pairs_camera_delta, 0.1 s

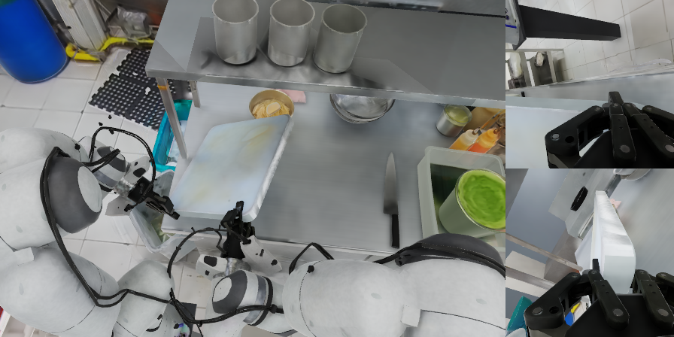R -25 112 927, 12 -74 66, 50 62 60, 35. L -242 146 1049, 65 61 46, -65 12 75, 0. Camera 1083, 2 -48 -88

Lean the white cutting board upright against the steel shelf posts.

R: position x=-7 y=-16 z=+1 rotation rx=-0.5 ry=+1.9 rz=-1.6 grip=-34 | L: position x=+2 y=-11 z=+12 rotation rx=-0.5 ry=+0.4 rz=-1.2 grip=+1
